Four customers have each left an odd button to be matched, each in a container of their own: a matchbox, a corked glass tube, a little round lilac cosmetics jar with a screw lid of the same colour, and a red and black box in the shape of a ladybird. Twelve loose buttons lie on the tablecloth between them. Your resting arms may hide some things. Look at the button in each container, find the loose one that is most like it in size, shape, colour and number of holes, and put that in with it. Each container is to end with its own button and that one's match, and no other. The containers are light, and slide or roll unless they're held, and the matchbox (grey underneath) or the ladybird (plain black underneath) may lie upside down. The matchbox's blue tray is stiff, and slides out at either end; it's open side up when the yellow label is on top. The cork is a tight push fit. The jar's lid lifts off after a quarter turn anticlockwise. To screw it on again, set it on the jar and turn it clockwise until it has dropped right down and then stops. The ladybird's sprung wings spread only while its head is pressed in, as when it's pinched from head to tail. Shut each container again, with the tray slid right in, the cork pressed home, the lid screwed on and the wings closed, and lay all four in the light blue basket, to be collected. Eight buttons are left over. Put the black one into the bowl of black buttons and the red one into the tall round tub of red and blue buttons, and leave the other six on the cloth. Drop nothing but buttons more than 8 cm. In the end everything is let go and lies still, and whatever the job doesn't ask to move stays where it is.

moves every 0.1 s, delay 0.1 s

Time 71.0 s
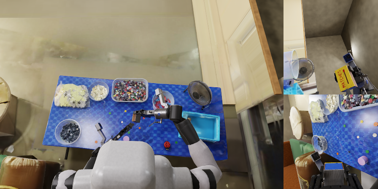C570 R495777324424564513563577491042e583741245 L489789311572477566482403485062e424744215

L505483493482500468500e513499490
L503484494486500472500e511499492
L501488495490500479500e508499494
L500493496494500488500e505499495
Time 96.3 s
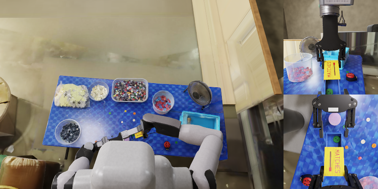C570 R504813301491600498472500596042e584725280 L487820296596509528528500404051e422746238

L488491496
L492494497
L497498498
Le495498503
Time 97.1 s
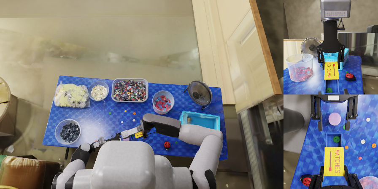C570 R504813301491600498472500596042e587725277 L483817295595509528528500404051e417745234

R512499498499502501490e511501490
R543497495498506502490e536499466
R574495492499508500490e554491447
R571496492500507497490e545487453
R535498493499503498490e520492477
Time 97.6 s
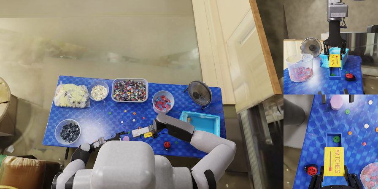C570 R526810301491600499480500598042e597723267 L483817295596509528528500404051e417745234

R507499495
hold
hold
hold
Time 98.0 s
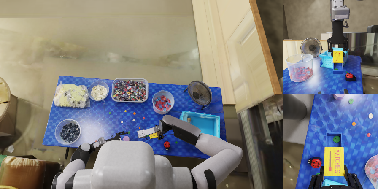C570 R528810299491600498480500598042e601722263 L483817295596509528528500404051e417745236

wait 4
L504501500500503501500e501500504
L515502498500510503500e501500512
L527505496500519507500e501500523
L533509495502526512500e502499533
L530513497504531517500e502496541
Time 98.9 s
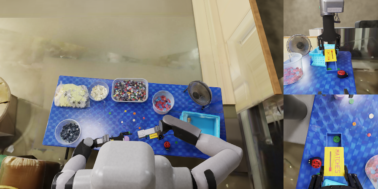C570 R528810299491600498480500598042e601722263 L492820292598520504503502400051e417744243

L519518501506533522500e503493546
L502522508510533527500e503489548
L486525518513531530500e502485547
L472523530515527531500e502482545
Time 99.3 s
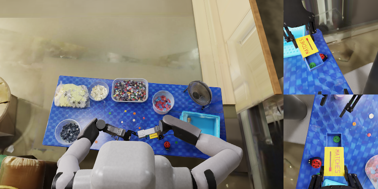C570 R528810299491600498480500598042e601722263 L492831293574557466455505411051e418740260

L464518541516522530500e502481540
L464511544516517527500e502482533
L470504539513513520500e501485525
L482500525508508512500e502490515
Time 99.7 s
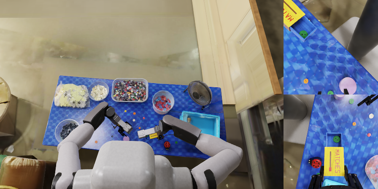C570 R528810299491600498480500598042e601722263 L478837309537587467432501426051e418734273

L492500511503502505500e501496506
hold
hold
hold
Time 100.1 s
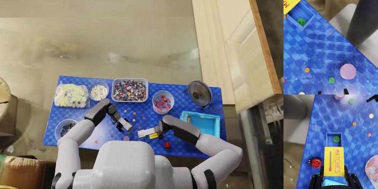C570 R528810299491600498480500598042e601722263 L476837312533589469431500428051e419733276

hold
L502505497500500500478
L504510495500500500478
L505513494499500500487
L505512494
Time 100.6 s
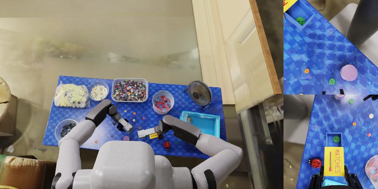C570 R528810299491600498480500598042e601722263 L477840311533589469431500427031e420733276

L504511495
L503508496
L502508496
L503508496
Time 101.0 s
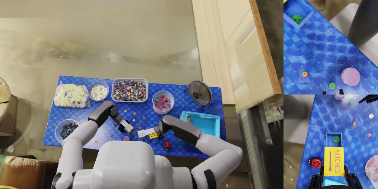C570 R528810299491600498480500598042e601722263 L478843310533589469431500427030e424734276

L503507496
L503506496
L502506497
L502506497
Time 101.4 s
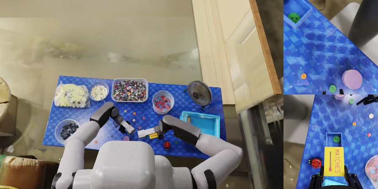C570 R528810299491600498480500598042e601722263 L479846309533589469431500427030e427735277

L502505497
L502505497
L501505497
L501505497
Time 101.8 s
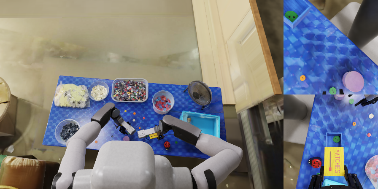C570 R528810299491600498480500598042e601722263 L480848308533589469431500427030e429735277

L502504497
L502504497
L501504498
L500504498
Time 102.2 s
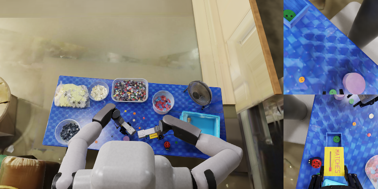C570 R528810299491600498480500598042e601722263 L480849307533589469431500427030e431735277

L500504499
L501505499
L500504500
L500502500
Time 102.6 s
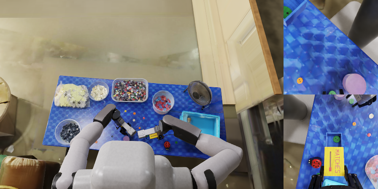C570 R528810299491600498480500598042e601722263 L481851307533589468431500427030e433735277

hold
hold
hold
L500502500501501501495
L500502500501501501495
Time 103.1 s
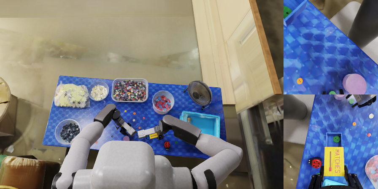C570 R528810299491600498480500598042e601722263 L481851307533589468431500428029e434735277

L500502500500500500495
L500502500500499500495
L500502501500499501495
L500502500500500501495
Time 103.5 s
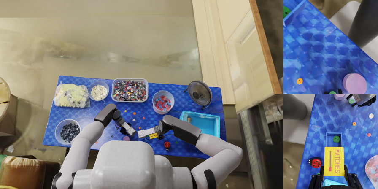C570 R528810299491600498480500598042e601722263 L481851307533589468431500428022e434735278

L499502500501500500495
L499501500501500500495
L499495499500500500495
L499489499500500501495
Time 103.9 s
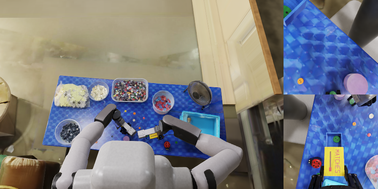C570 R528810299491600498480500598042e601722263 L481851307533589469431500428017e433735277

L500486499500500500495
L501485499500500499495
L500486500500500500508
L499492500
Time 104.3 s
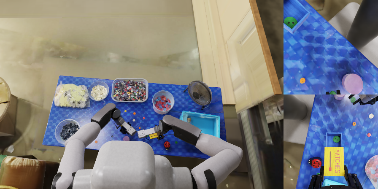C570 R528810299491600498480500598042e601722263 L481845307532589469431500428016e426735276

L500498500
hold
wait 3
L502498499500499498500e497500499
L509492498500497493500e489499497
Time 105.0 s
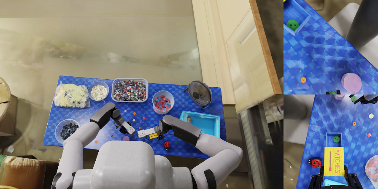C570 R528810299491600498480500598042e601722263 L481844307533589469431500428016e423735275

L516484496501496487500e479497495
L520475492501494482500e471494492
L521466487499492478500e465491490
L520458482497490476500e462488488
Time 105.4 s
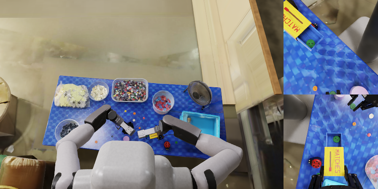C570 R528810299491600498480500598042e601722263 L491833305559576474442517421016e413732272

L517452480495487476500e461486486
L513449479493486477500e463484485
L507450481492486480500e467484485
L503456485491487484500e472485486
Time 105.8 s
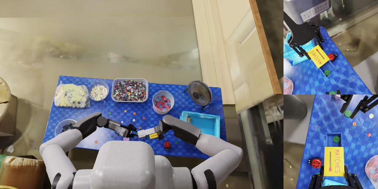C570 R528810299491600498480500598042e601722263 L497814299583552483465525410016e401728268

L500466489493489488500e479487489
L499480493496493493500e487492493
L499492496498498497500e495497497
L500498499
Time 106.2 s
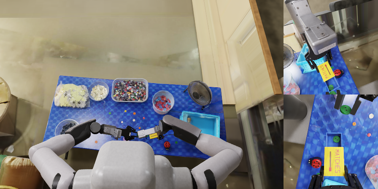C570 R528810299491600498480500598042e601722263 L498802296592538491482521404016e393723264

hold
hold
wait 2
L509506499e507505503
L528521499e525517509
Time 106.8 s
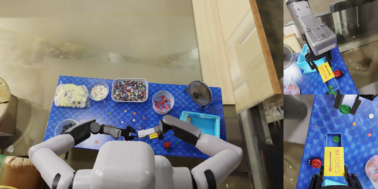C570 R528810299491600498480500598042e601722263 L499803296592538491482521404016e396725265

L544532498e540525513
L539526496e536521511
L519512497e517509505
L503504499
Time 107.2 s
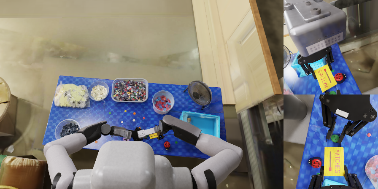C570 R528810299491600498480500598042e601722263 L512812295592537490482521404016e405731268

hold
hold
hold
L500500500500500500515
L500500500500500500515
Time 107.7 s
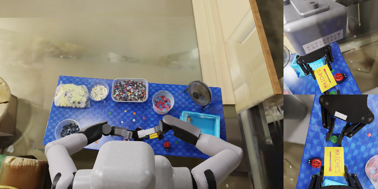C570 R528810299491600498480500598042e601722263 L512813295592537490482521404019e406731268

L500500500500500500510
hold
hold
hold
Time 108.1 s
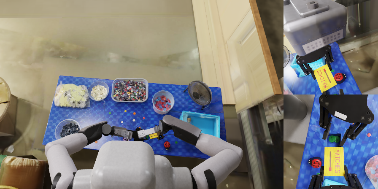C570 R528810299491600498480500598042e601722263 L512813295592537490482521404031e406732268

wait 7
L496503500497495496500
L492506499494490491500
L490511496493488491500
L491512496492488491500
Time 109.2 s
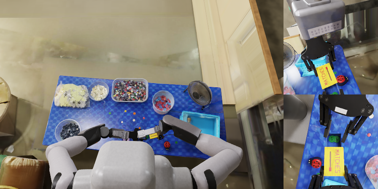C570 R528810299491600498480500598042e601722263 L509814295596528499495516401031e408735264

L491510497492488490500
L490511497493489491500
L491511496493489491500
L491511496492488490500
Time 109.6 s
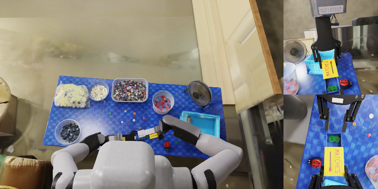C570 R528810299491600498480500598042e601722263 L505817296598513514514505401031e414740258

L497513496495493495500
L502515497
L507510502
L509511502
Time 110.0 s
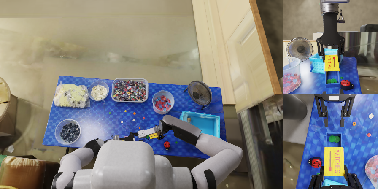C570 R528810299491600498480500598042e601722263 L505821295598509520520500402031e422744255

L512503502e519505498
L513497502
L512492506
L512493503
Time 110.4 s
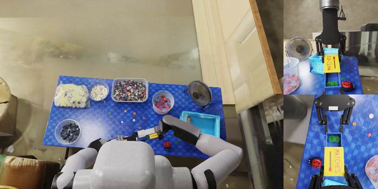C570 R528810299491600498480500598042e601722263 L510822296598510520520500402031e427745255

L512493502
L511493502
L509494501
L509494501
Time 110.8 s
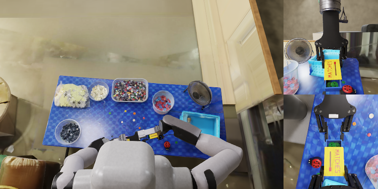C570 R528810299491600498480500598042e601722263 L514820297597510520520500402031e425745255

L506496501
L505496501e502502495
L505497501e502502494
L505496502
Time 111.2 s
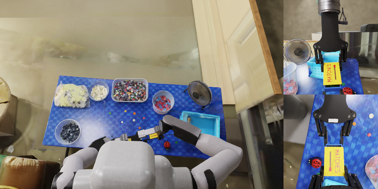C570 R528810299491600498480500598042e601722263 L516818297598510520520500402031e424745254

L506496501
L504497501
L502499500
hold
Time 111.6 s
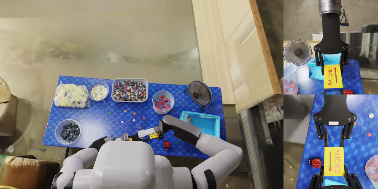C570 R528810299491600498480500598042e601722263 L517818297598510520520500402031e424745253

hold
L499498500
L497497499
L496497499
L496498499
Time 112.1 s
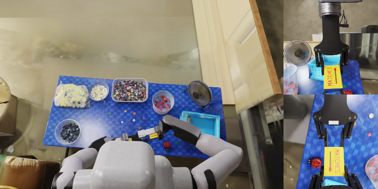C570 R528810299491600498480500598042e601722263 L517817297598509520520500402031e423744253

L496499499
L495499499
L495499499
L495499499
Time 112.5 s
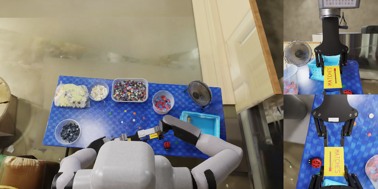C570 R528810299491600498480500598042e601722263 L515816297598509520520500402031e421744252

L495499499e498501493
L495499499e498501493
L495499500
L496499499
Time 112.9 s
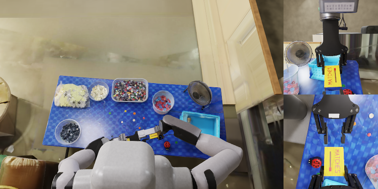C570 R528810299491600498480500598042e601722263 L513815296598509520520500402031e419744251

L498500499
hold
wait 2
R502502500500502501490e502500496
R508507499499508504490e507499485
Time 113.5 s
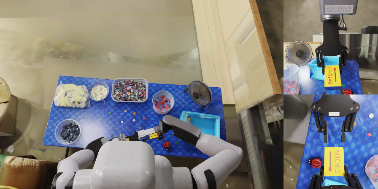C570 R528810299491600498480500598042e601722261 L513815296598509520520500402031e419744250

R519512498498515508490e514496472
R534516500498521510490e520491461
R548515504500526509490e522485457
R561512509502529507490e522478458
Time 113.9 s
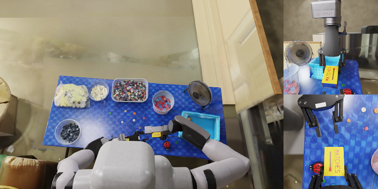C570 R537814301475597503509500600042e608718249 L513815296598510520520500402031e419744250

R568507514505529504490e521474464
R569502517506526501490e517473472
R559498514506519499490e513476480
R540498508504512498490e508484489
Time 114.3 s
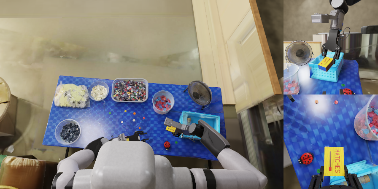C570 R562815309474594521545492589042e614710238 L513815296598510520520500402031e418744250

R517500501501505499490e503493495
R504501499
hold
hold
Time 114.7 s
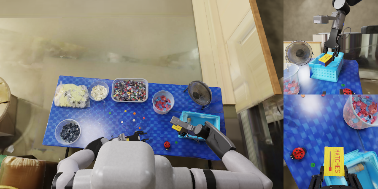C570 R566815309476594523548491587042e615707235 L513815296598510520520500402031e418744250

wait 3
R505501504500503502490e500501498
R519505513501513506490e497505492
R541510521503526511490e494510483
R565513523505536513490e492511477
R584512516505539511490e491510475
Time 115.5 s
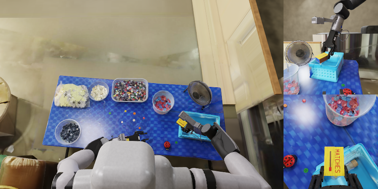C570 R577816317471589534570495571042e614709231 L513815296598510520520500402031e418744250

R585508506505535508490e492508476
R561505498504524504490e494504483
R527504495502510501490e498501492
R505502497
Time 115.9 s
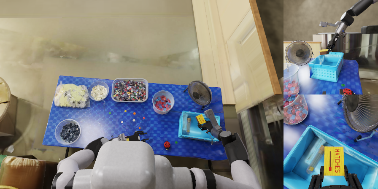C570 R605818320480584551593500537042e611712224 L513815296598510520520500402031e418744250

hold
hold
hold
R499515500
R499530500
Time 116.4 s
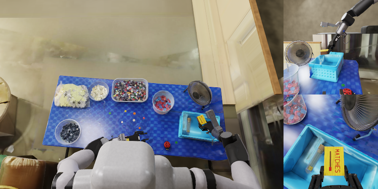C570 R606821320481584551593499536042e610714224 L513815296598510520520500402031e418744250

R498527500
R498525503
R499528503
R497526502
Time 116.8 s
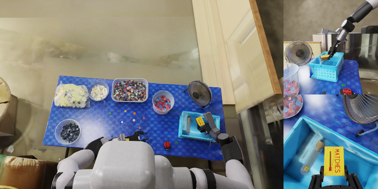C570 R606833319481584551593499536042e606721227 L513815296598510520520500402031e418744250

R498521503
R499518503
R499515501
R499512502
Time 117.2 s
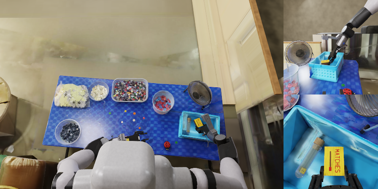C570 R606841319481584551593499536042e601727231 L513815296598510520520500402031e418744250

R499510502
R498508502
R498506501
R498504501
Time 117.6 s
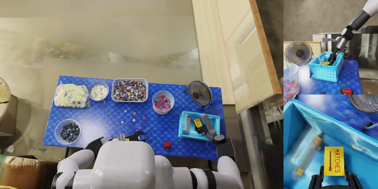C570 R606844319481584551593499536042e599729234 L513815296598510520520500402031e418744250

R499504501
R498505501
R498505500
R498504501
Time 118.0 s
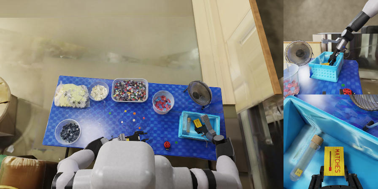C570 R606846319481584551593499536042e598730235 L513815296598510520520500402031e418744250

R499503501
R498501501
hold
hold
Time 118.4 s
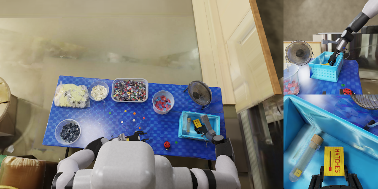C570 R606847320481584551593500536042e598731236 L513815296598510520520500402031e418744250

R499500500500500500514
R499500500500500500511
R499500500500500500508
hold
hold
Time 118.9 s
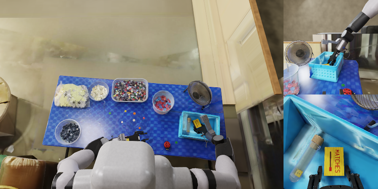C570 R606846320481583552593500536052e598730235 L513815296598510520520500402031e418744250

hold
R500488500
R500475500
R502461499
R501454498
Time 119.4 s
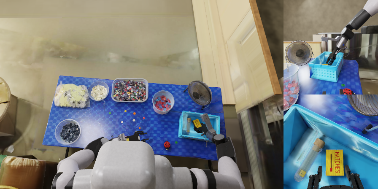C570 R605838320481583552594500535052e603725230 L513815296598510520520500402031e418744250

R501452497
R501452497
R484459496
R466465496
